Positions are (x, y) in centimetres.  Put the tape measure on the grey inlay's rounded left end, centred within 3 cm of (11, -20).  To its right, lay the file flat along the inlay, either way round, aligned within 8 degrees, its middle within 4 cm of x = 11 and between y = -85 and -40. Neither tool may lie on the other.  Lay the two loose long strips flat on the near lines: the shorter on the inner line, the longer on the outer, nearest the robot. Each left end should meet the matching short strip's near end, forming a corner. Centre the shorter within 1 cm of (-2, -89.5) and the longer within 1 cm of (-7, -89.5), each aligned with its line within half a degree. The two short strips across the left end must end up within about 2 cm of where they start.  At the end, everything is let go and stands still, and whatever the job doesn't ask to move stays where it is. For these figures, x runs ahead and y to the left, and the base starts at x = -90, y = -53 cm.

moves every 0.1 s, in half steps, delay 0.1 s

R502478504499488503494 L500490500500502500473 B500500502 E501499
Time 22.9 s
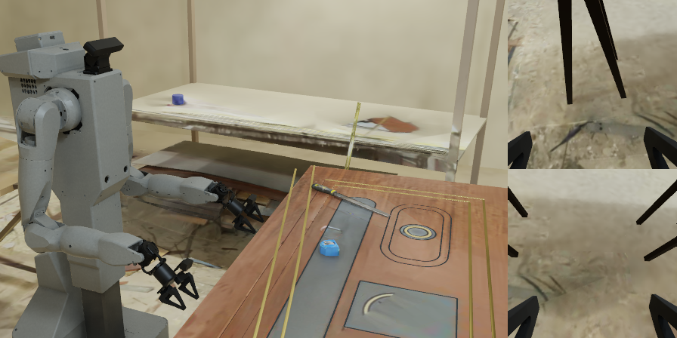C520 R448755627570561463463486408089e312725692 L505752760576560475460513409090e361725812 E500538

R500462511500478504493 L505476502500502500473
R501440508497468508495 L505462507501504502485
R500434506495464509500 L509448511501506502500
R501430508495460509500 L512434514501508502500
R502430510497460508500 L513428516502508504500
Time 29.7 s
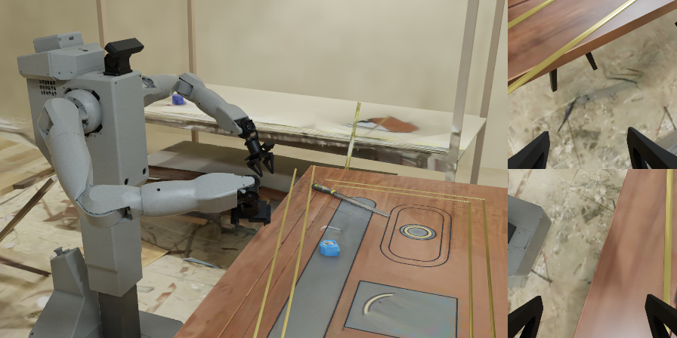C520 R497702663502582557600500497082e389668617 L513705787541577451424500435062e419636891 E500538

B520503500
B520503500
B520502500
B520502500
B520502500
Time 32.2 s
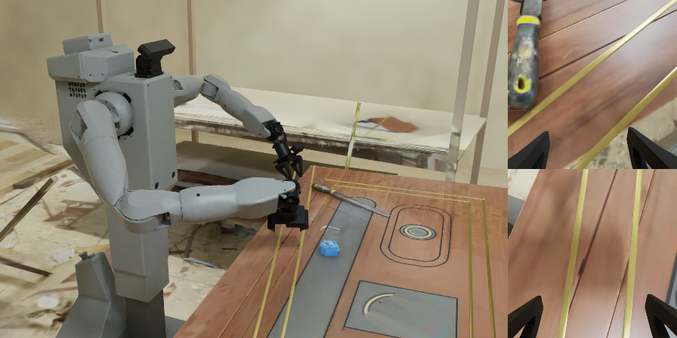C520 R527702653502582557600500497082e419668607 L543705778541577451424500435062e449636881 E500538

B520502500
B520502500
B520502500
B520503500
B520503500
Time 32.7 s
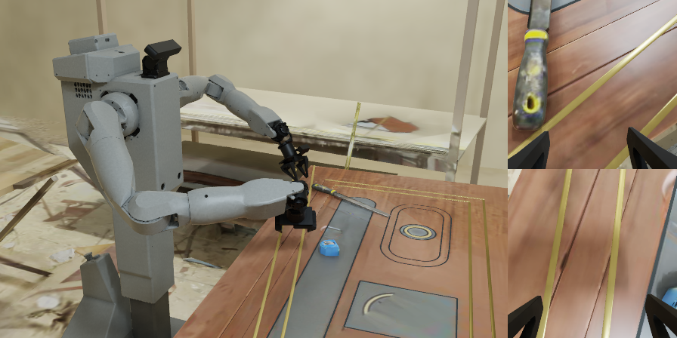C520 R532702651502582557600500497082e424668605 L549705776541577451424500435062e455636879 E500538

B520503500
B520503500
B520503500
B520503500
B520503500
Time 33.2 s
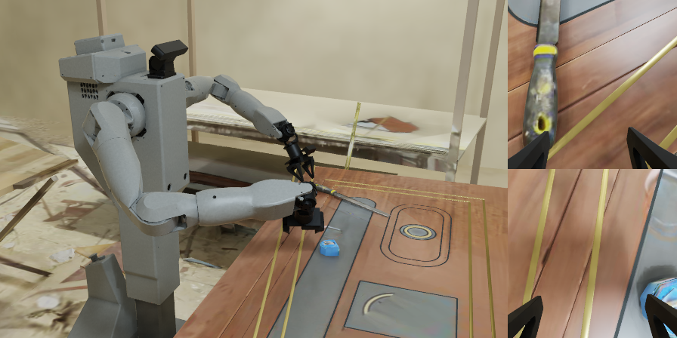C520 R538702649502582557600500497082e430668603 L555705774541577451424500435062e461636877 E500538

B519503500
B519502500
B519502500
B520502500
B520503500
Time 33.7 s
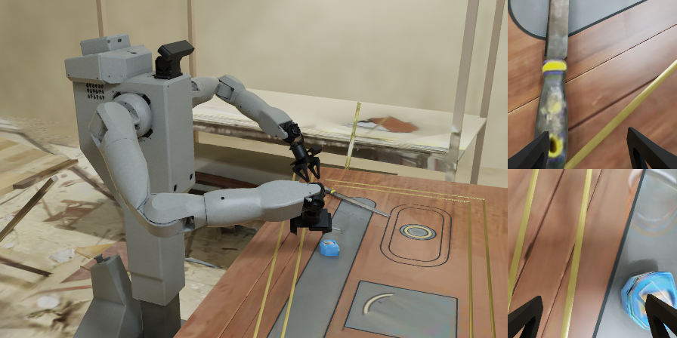C520 R544702647502582557600500497082e436668601 L561705772541577451424500435062e467636875 E500538

B520503500
B520503500
B520503500
B520503500
B520503500
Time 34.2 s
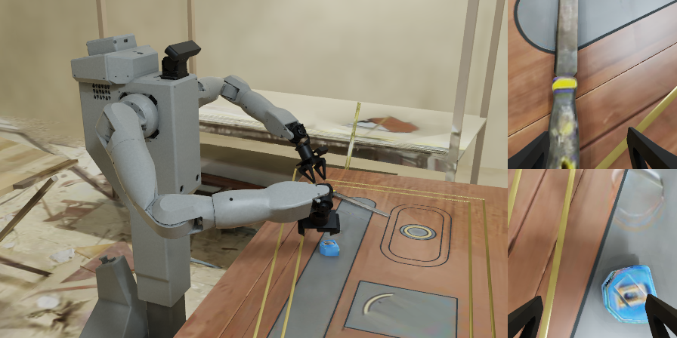C520 R549702645502582557600500497082e442668599 L566705770541577451424500435062e472636873 E500538

B520503500
B520503500
B520502499
B520502500
B519502500
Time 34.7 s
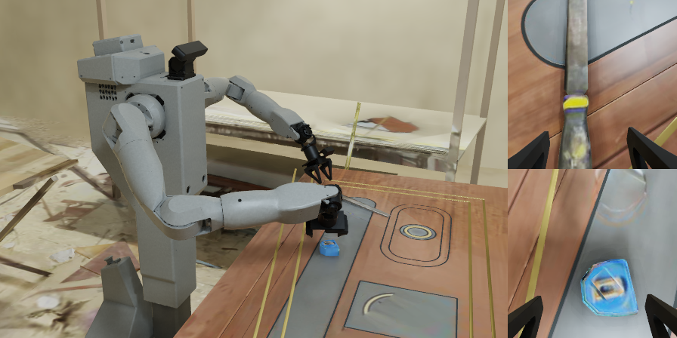C520 R556702643502582557600500496082e448668597 L573705768541577451424500435062e479636871 E500538

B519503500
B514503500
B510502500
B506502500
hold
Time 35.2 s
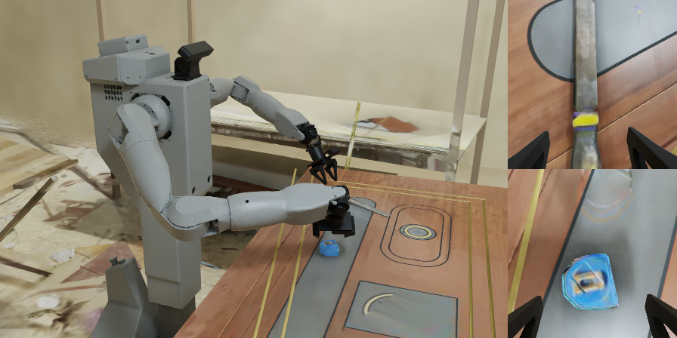C520 R561702642502582557600500496082e453668596 L577705766541577451424500435062e484635870 E500538

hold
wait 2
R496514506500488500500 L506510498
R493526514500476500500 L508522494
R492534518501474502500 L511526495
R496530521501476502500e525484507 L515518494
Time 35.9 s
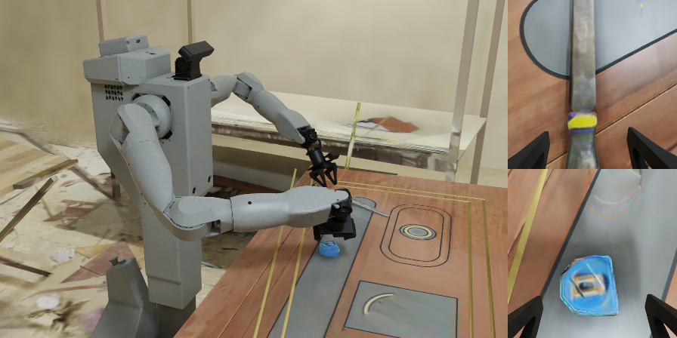C520 R560706642498582557600499506082e454668597 L578709765541577450424498435062e488630869 E500538

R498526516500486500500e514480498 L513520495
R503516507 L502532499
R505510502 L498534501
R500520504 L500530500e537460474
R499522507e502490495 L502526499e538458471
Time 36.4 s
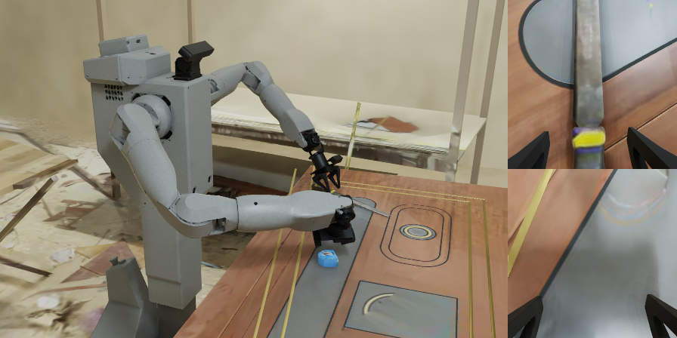C520 R560712646492582557599499514082e457667598 L580713764541576450424499435062e498616863 E500538

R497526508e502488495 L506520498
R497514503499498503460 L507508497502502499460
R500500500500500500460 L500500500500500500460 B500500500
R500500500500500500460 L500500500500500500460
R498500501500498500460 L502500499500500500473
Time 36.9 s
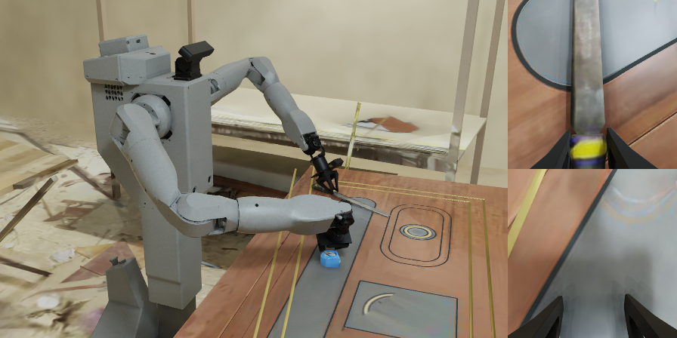C520 R559716647491582557599501515041e457666598 L581715763541577451423500436029e504611859 E500538

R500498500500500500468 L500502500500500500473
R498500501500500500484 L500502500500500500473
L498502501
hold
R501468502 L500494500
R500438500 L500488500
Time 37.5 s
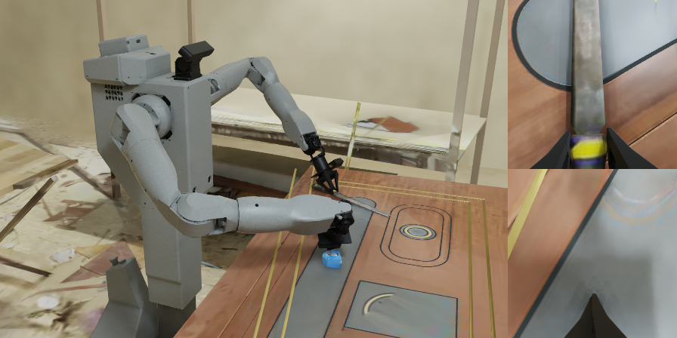C520 R559716647491582557599501515000e457666597 L581715763541577451423500436029e503611860 E500538

R502446499 L500488500
R505442476 L502484499e499484498
R499444461e498452473 L502478499e497482499
R496442454e493446468 L505470496
R502456436497502497540 L507464491
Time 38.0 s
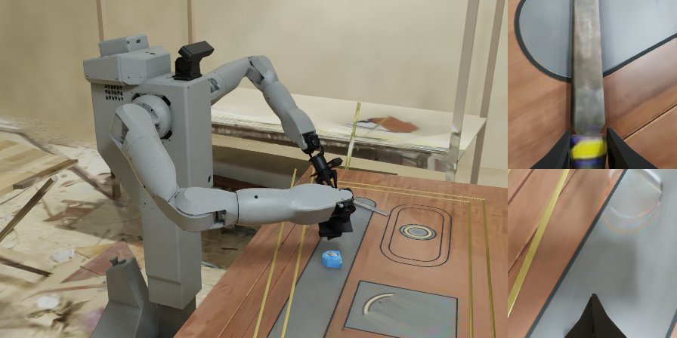C520 R559705645491581557599501515000e457661595 L580715764541577452424500435029e503610860 E500538

R505472438498502496540 L507464491
R500496446500500500540 L508462488
R493506457501500502540 L510464487496500495490
R495504467501500502540e494474485 L510468487496502495490
R496502476501500502528e496468484 L509472490
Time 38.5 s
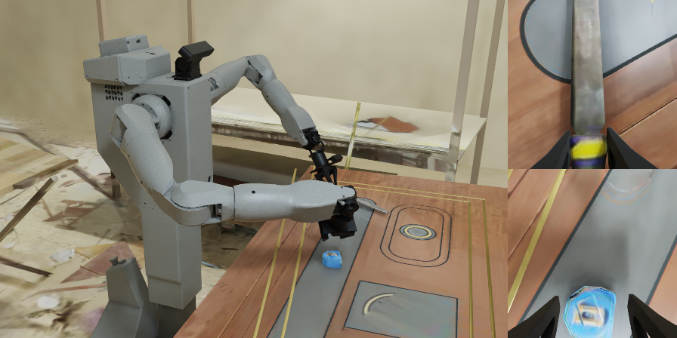C520 R559700632492582557599500515063e456655591 L580711765540579453424500435029e500609861 E500538

R502496473497502499511 L509474490
R509486479 L509472490
R503496481 L508470488
R499504483 L508470488
R498506484e499480492 L508470488
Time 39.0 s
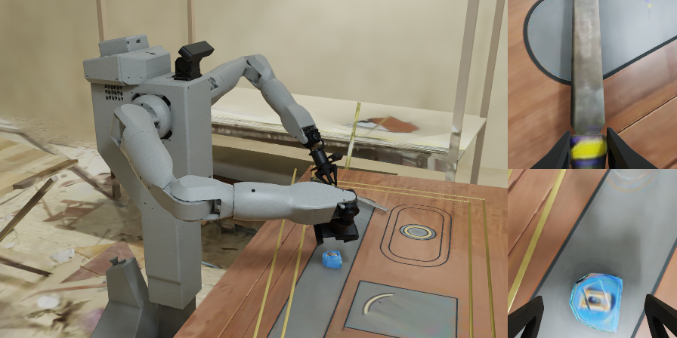C520 R558700628492583556599500515081e455651589 L580709765540579453424500435029e499609862 E500538

R498508484e499476492 L509472490
R500500485 L509476490
R507486491 L509478490
R505490496 L509482490
L507482491
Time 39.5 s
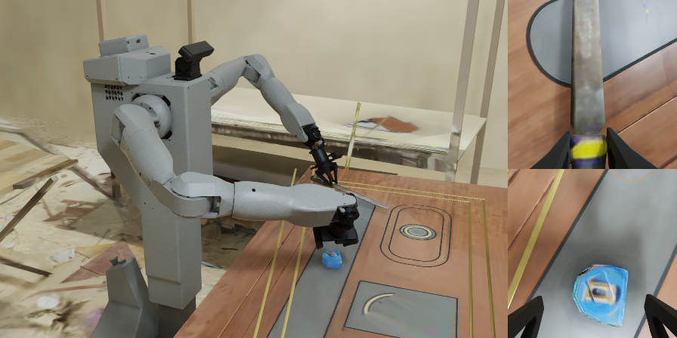C520 R558702626491583556599501515081e455649588 L580707765540578453424500435029e499609863 E500538

L506482489
L506484489
L507486491
L507490495
L502496499
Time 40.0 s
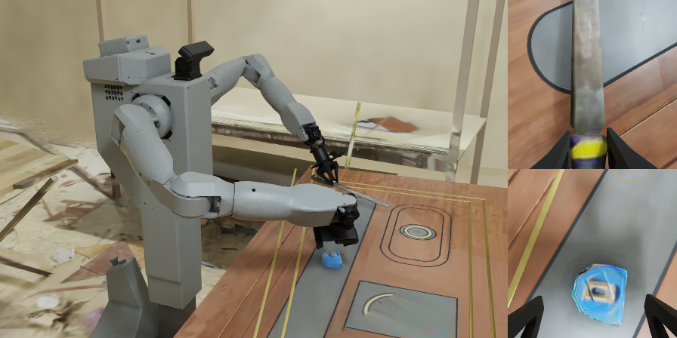C520 R558702626491582556599501515081e455648588 L581705763541577451423500436029e499609863 E500538

hold
hold
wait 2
R503514501500510500500 L502500484500506500490
R503514501500510500500 L504500472500510500490
R500524500501514502500 L504502453500518500490
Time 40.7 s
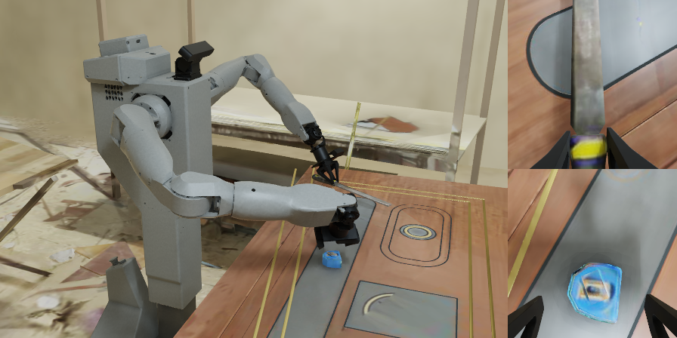C520 R559702625494582556599499511081e455649588 L581704761540576449422500437029e500608861 E500538

R500532504501514502500 L501514444503526503490
R499538507501514502500 L502516430503534503490
R494530507501510502500 L500514446505526502490
R494526507e497500497 L502516447504526500490e560456430
R494526507e500498500 L502514441503528501490e563456420
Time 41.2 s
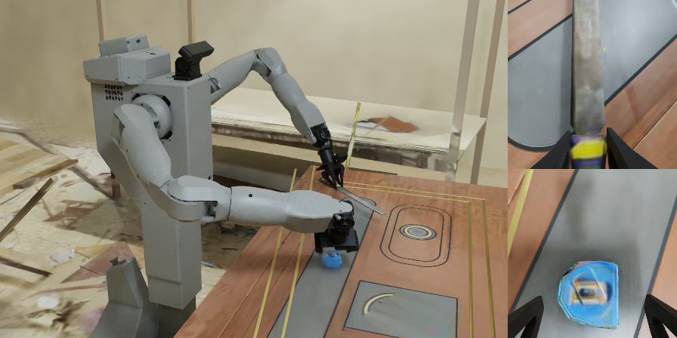C520 R560707626501582557600499501081e453651587 L582703747528576442410500456029e513599849 E500538

R495522504 L505512450503524501490
R501516508 L507504439503528501490
R501520508 L508502430502530499490
R500518511 L507512454504520500490e545466421
R496522512 L503514449503522501490e544464413
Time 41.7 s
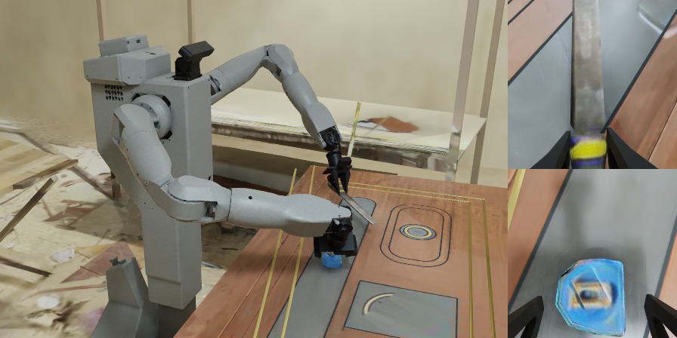C520 R560711626501582557600499500081e452651587 L584704733515576437403500477029e525593833 E500538

R496524510 L504506436503530501490
R497522510 L511500443502524499490
R497516508499498503460 L510502444502522499490
R496510506499498503460 L506510441501526502490e536484408
R498508505498498501460 L509512453501520502490e530480410
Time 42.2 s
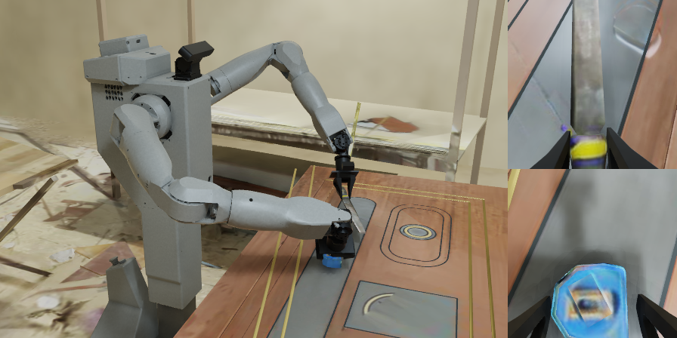C520 R560713627501582558600499500068e453652588 L585703720502577436400500497029e533588817 E500538

R498508505500498500460 L504514442503526501490e532486398
R498508505498498501460 L507508423502532499490
R498506505498500501460 L511508442501522497490
R497506503 L504534453503524501490e512484341
R498506501 L505556455503532501490e491484248
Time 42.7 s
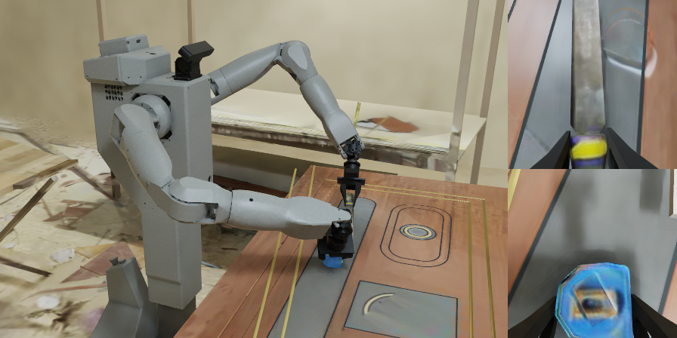C520 R560713627501582557600499500056e453653588 L586705706487577437402499520029e539585792 E500538

R497508499 L504552464502526499490e487504291
R499508498 L505552470502524499490e486520326
R497506497 L508548473501522497490e485532359
R497506497 L513528473500516496490e487524395
R497506497 L509516481500510496490e489514433
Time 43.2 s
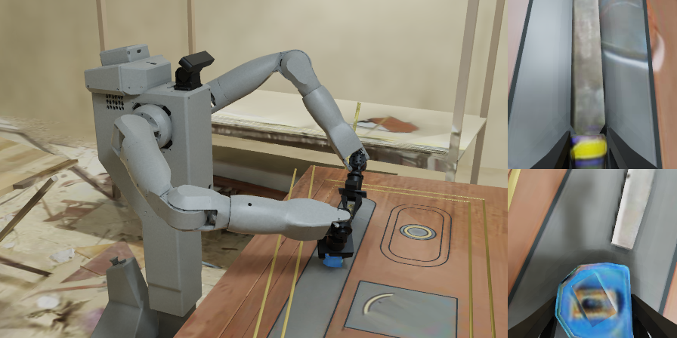C520 R560713628501582558600498500056e452657586 L586715703478576439405498532029e539587769 E500538

R497488499 L503514492504502498522
R496472500 L502512504503498501522
R495474498 L505512513503496501520
R498466496 L505512513
R499458498 L505512511
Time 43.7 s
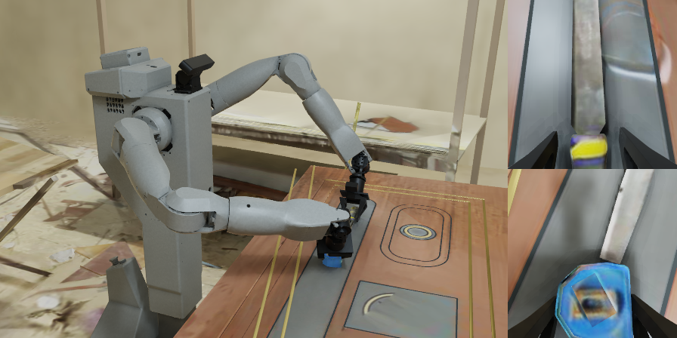C520 R559713627501582557600499500056e451658585 L586715699477576439407500536049e538588761 E500538

R503452501 L504512509
R505452502e501472493 L502510506
R505452502e503470492 L501506502
R505450502 L500504500
R507450501
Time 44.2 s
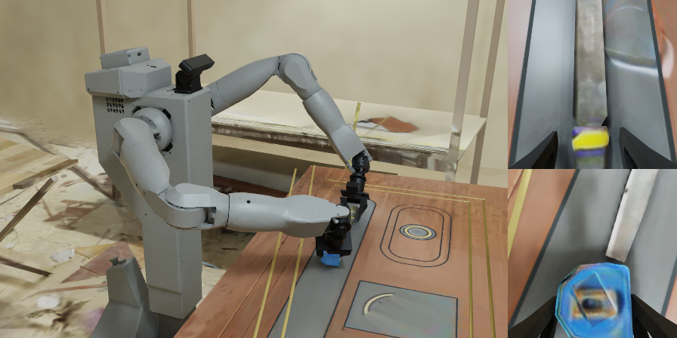C520 R558711627499583556600501500056e451655584 L587715700478577440406500535049e538588761 E500538

R505454502
R504460505
R504464505
R504468505
R504468505
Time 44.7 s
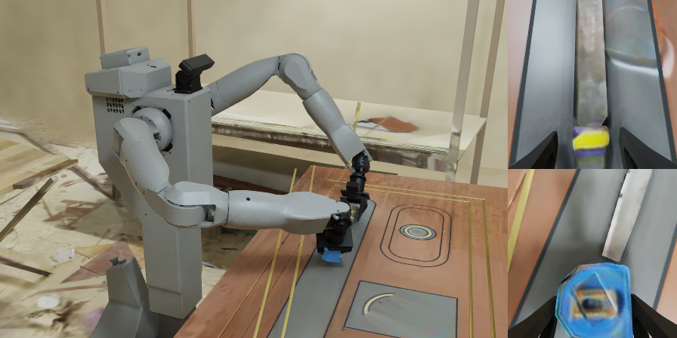C520 R559708626500583555600500500056e451654584 L587715700478577440406500534049e538588761 E500538

R504468505
R504468505
R505476502
R503488501
hold
hold
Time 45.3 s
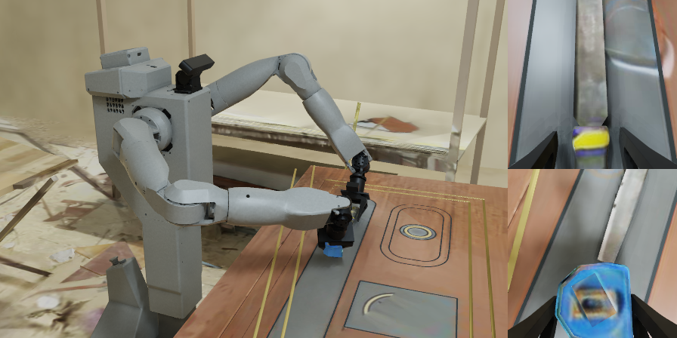C520 R559704627501583556600499500056e451653584 L587715700478577440406500534049e538588761 E500538

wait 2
R502500510 L501472502
R507496521 L501444502
R507496523 L502434499
R515496535502502499490 L505434517502498495500
R520496548502504499490 L498444542507498495500
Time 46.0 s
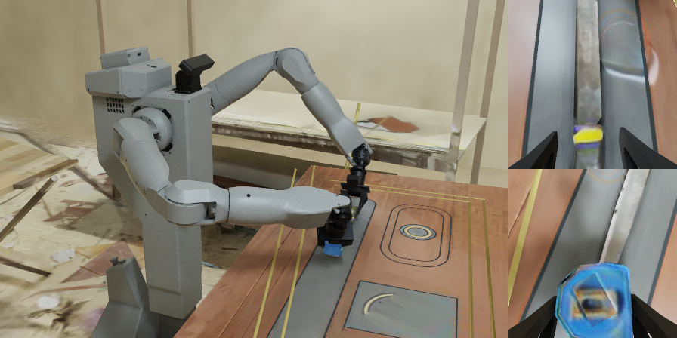C520 R559704629500583556600500499056e452653584 L587709700477577440406499535049e536583762 E500538

R522498554499504498490 L489450557507496497500e472448548
R524500564499504498490 L491466562507496495480e477460555
R526500567501506497490 L492482568504496494480
R527500569502506499490 L489498578507496495490
R518502553 L488500550
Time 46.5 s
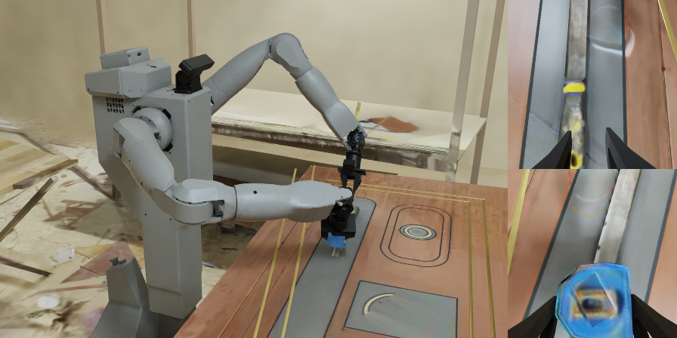C520 R564703642504582557600500493056e457654587 L586698716483582445405501531027e529571772 E500538

R520504554500504500490 L487500547503498497500e490488539
R524504562499508498490 L487500557505498496500e487486547
R525504572499508498490 L487496573507496495500
R516504560 L496498554505496496500
R518504560502502499490 L490498548503498497500
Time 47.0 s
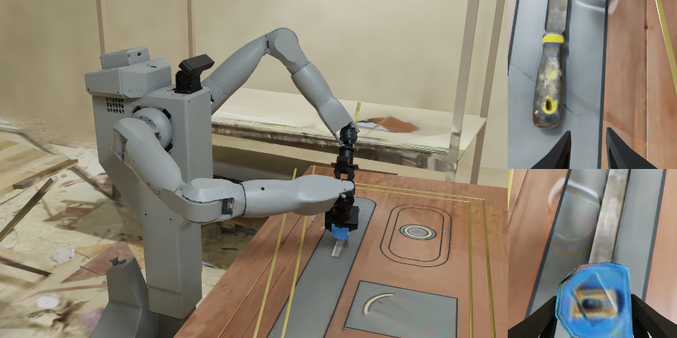C520 R570702655507583556599500488056e462655592 L583699732487585449404502528028e526567780 E500538

R524502564502506499490 L488498555505498496500e484488544
R527504571502508499490 L486500575507496495500e479486554
R517504558e524524527 L494498554503496497500
R518504558500504500490e523526529 L491498551503496497500
R522508562500508500490 L489498557505498496500
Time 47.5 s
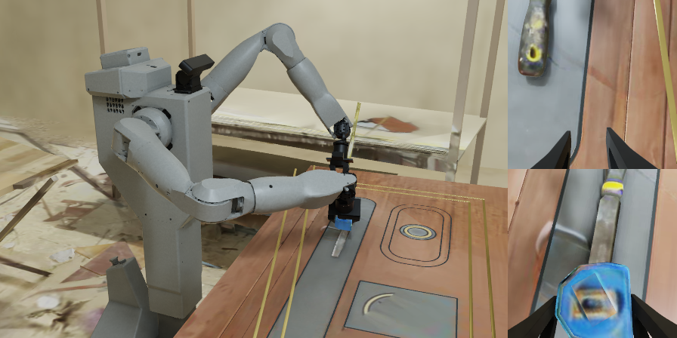C520 R575701669510582557598500483056e469657598 L581699747491588453403503525028e523564788 E500538

R525510572500508500490 L485498569507498495500
R517506558 L494498548505498496500e483492537
R519504557499504498490 L491498545503498497500e483494544
R524504559499508498490 L489498557503496497500
R528502568499508498490 L486500575507496495500
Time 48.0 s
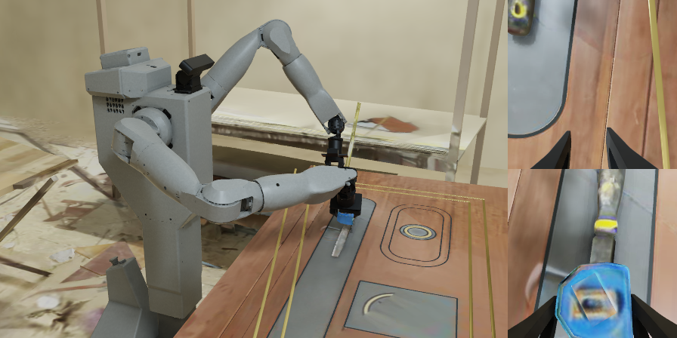C520 R578703682512582555598500478056e474660604 L579699759494590457403505523028e519561794 E500538

R518502560 L491500547505498496500
R517504562502504499490 L490498543503498497500e483496533
R522504564502508499490 L490500554504498494500e480496541
R528506568502508499490 L488500572506496493500
R518504555 L489502552505498496500
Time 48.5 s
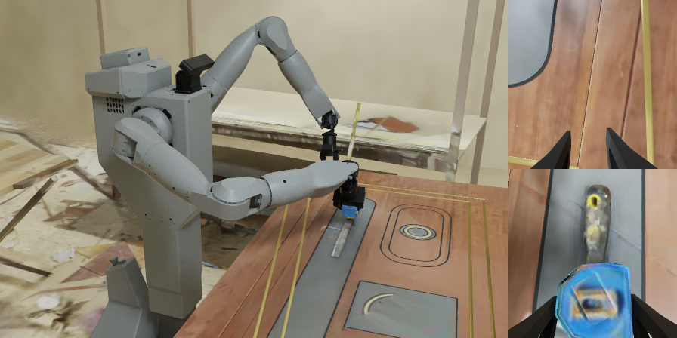C520 R585702696517582554596499471056e481662613 L576699777500593463402508520028e515558801 E500538

R516504560500504500490 L490500543503498497500
R522502564500508500490 L492498553503498497500
R529502570500508500490 L489500574507496495500e475498540
R516504560 L492500549e481502538
R516504560502504499490 L492500542
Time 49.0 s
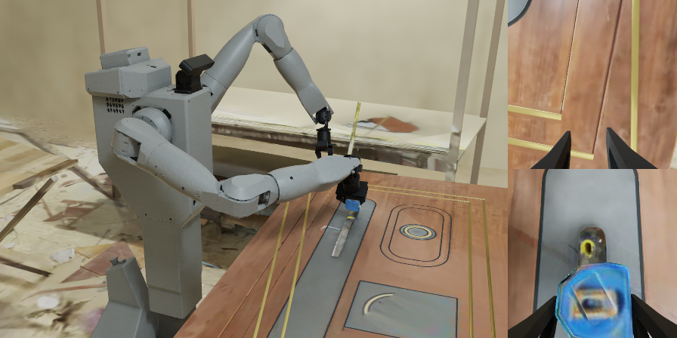C520 R590702710519582553594500466056e487664624 L574699793504595469402510517028e511557806 E500538

R523504562501508497490 L489502557
R527506567499510498490 L488500572
R515506559 L494500550
R515502563502504499490 L495500545e482508540
R522502564502506499490e523494551 L494500554e478510548
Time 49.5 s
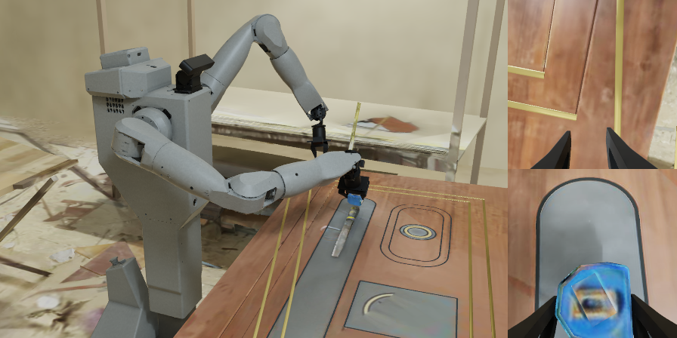C520 R594702724523582552592500461056e492666635 L571699807504595469402510517028e507558814 E500538

R528502569500508500490e527492560 L493500572
R516504556 L493502552
R517502558499504498490 L492500544
R522510558501506497490 L493498551
R525518555501508497490 L492500564e476512542
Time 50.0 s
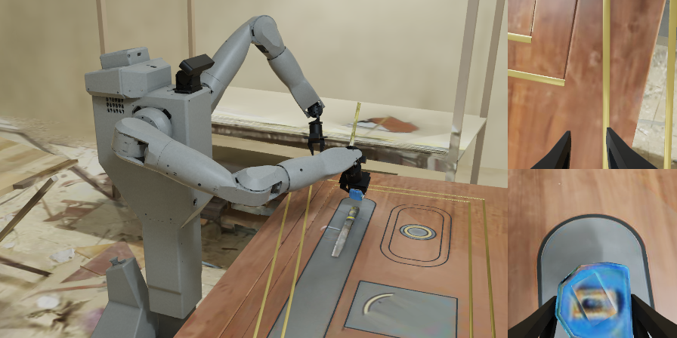C520 R599703736525582551590500456056e496665646 L569698821504595468402510517028e504560822 E500538

R511520547e511496539 L494502544e478514541
R503530533500502500490e508498525 L497502525
R507530517497504499490 L499502520
R514522507498504496490 L499500520
R507526508499502498490 L499500518
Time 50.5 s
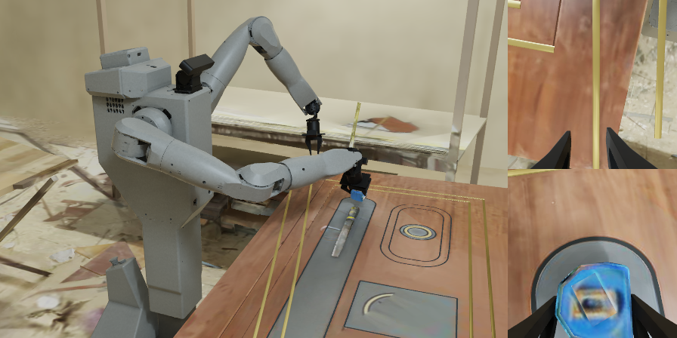C520 R602708744527582550588500452056e498666654 L567698831505595468402510516028e501561829 E500538

R501526513 L496502512e486508523
R500524511e503498503 L498502505e486508523
R500522506499500498490e504492498
R504516500
R506512498
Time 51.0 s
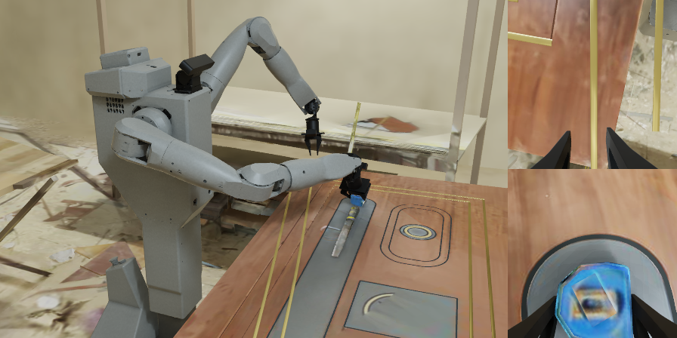C520 R602713745527582550587501451056e498666655 L567698833505594467402510516028e499562832 E500538

R504514500
R503512501
R503510501
R503510501499502498522e504486494 Le492504512
R503510501499502498522e506484493 Le490506513
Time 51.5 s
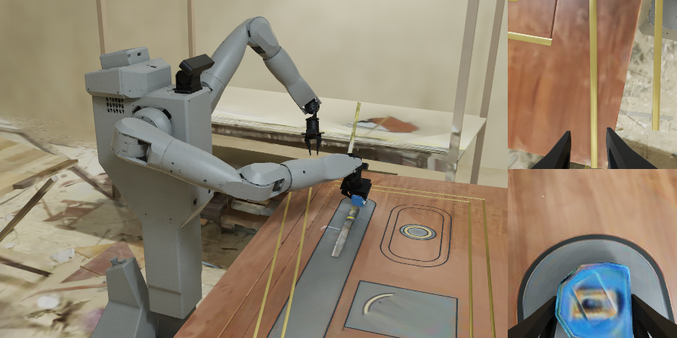C520 R602713746528582550587500451057e498666655 L567698834504595468402510517028e499562832 E500538

R500510496497500499520 L501502497
R504498500502500499505 L499504498
R500504500
R500508500
R500506500
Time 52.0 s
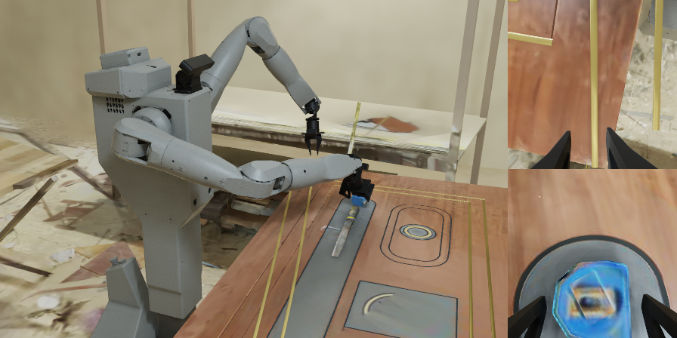C520 R603714745529582550587500451077e499664655 L567698834505595468402510517028e498563833 E500538

hold
hold
hold
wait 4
R500478500
R500454500 L501504502
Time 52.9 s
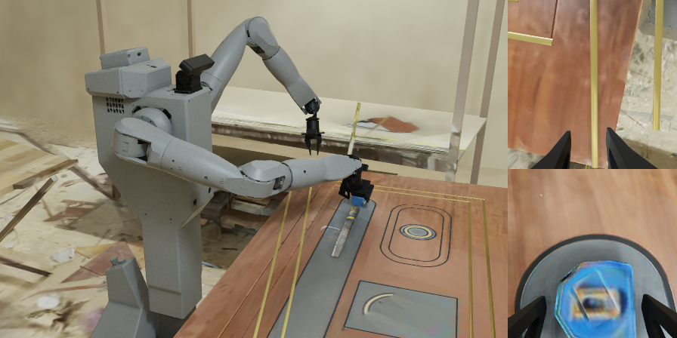C520 R602714746528582550587500451077e499663654 L567698834504595468402510517028e498563833 E500538

R494436485497498499500 L500506500
R490428470 L500506500
R490436459498500501500 L500506500
R483466442497498503460e494458438 L500506500
R475490433497498503460e488462429 L500506500
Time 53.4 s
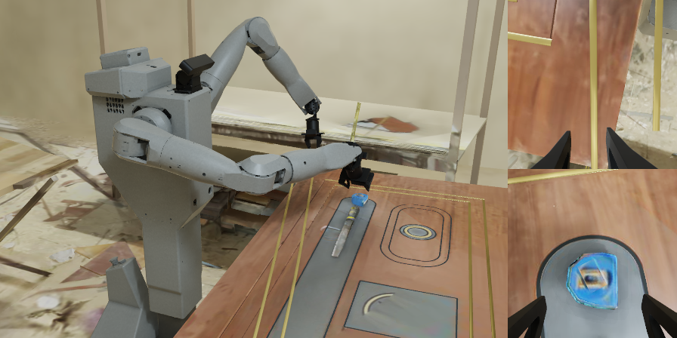C520 R601702742529582549587499451077e499657648 L567698833504595468402510517028e498563834 E500538

R474496420494496502465 L500506500
R485494443498498501485 L501506502
R482500445 L501506502
R473502444498496501500 L501506502
R466502434496496502500e476478436 L502506499
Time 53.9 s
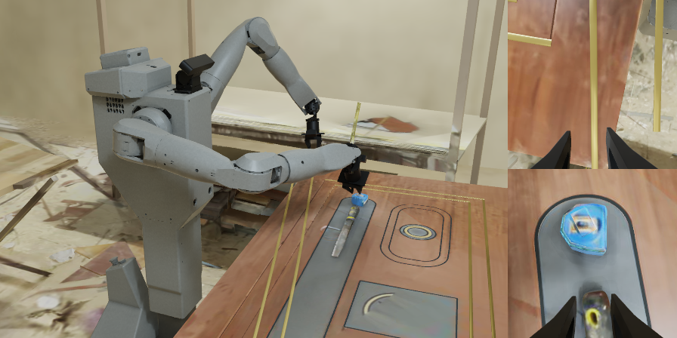C520 R595700727525584548588500453028e496651633 L567699833504594467402510517028e498563834 E500538

R483502442e483476453 L502506499
R485494441498500501500 L501506502
R478494442498496501500 L499508503
R466498434497494503500 L501508502
R481504443 L498506501
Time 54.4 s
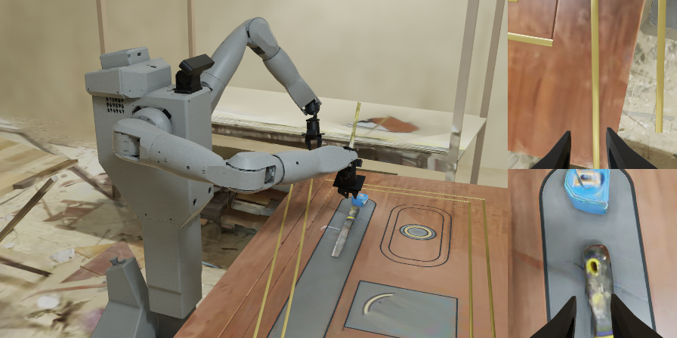C520 R588700713523585547590501456028e491646621 L567699833505594467402511517028e498563834 E500538

R483500442 L500506500
R476500441498496501500 L500508500
R464502435496494502500 L500508500
R482502445 L498506501
R483498442498500501500e472504464 L500506500
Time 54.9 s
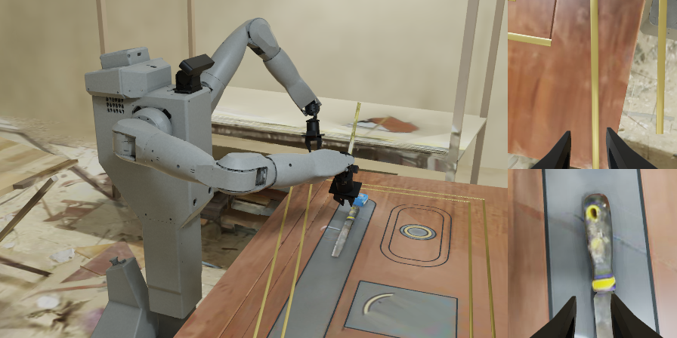C520 R583700698521587545590501457028e484643610 L567700833504594467402511517028e498564834 E500538

R475500443497496503500e467506462 L500508500
R467500436 L500508500
R480506447 L499508503
R479504444498498501500 L501506502
R472506442496494502500 L500508500
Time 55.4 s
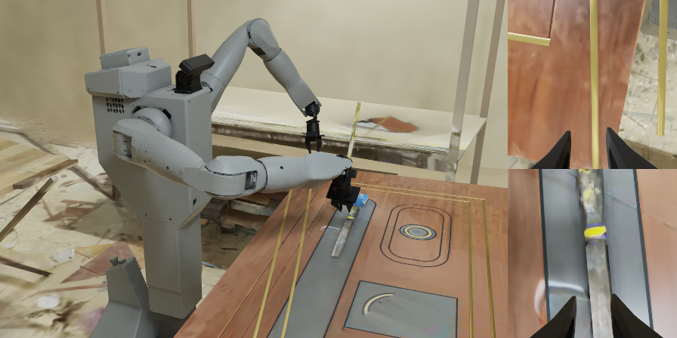C520 R579699685520588544591501458028e477643602 L567701833504594467402510517028e499564834 E500538

R466502434496494502500e460506460 L500508500
R482496445e468514470 L500508500
R480500447499500503500 L500508500
R470512443 L500508500e496508510
R464508433497496503500 L500508500e496508510
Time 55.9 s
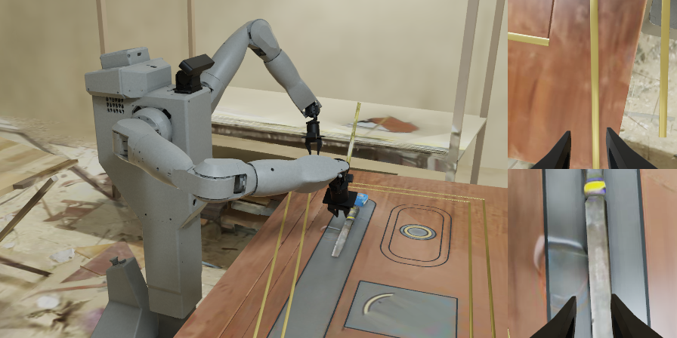C520 R572699671517589543592501461028e469642594 L567702833504595468402510518028e499565834 E500538

R479500444e465514473 L500506500
R483494442496500500500e466516475 L500504500
R475502445499498503500 L503504501
R460516434498496505500 L502506499
R475512445 L502506499
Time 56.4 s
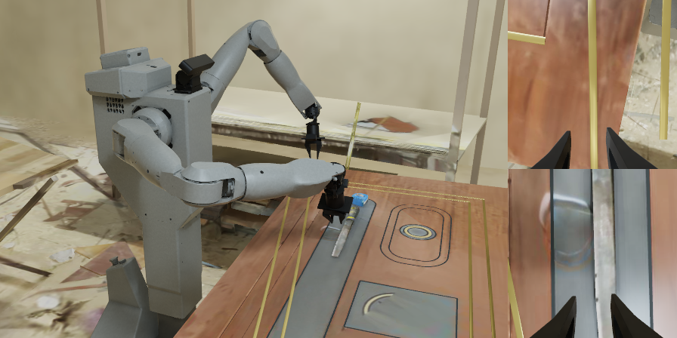C520 R566699658515590541593501464028e461642588 L567704833504595468402510518028e500566835 E500538

R479502444496500502500e466514480 L500506500
R474498444496496502500e466516480 L500506500
R469500437 L502508499
R471514447497498503500 L500508500
R473514446 L500508500
